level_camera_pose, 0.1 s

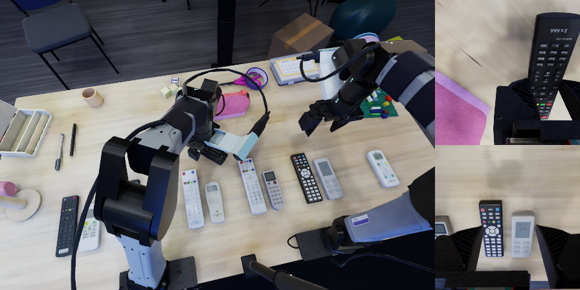R 307 533 294, 0 100 -1, 98 0 20, 74. L -48 628 274, -3 100 2, -55 0 -84, 44. Camera 661, 0 91 41, 100 0 0
R577633324500600499598500520074 L488657319497600502445500416044

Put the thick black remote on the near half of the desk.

L488660319500600501445501417000
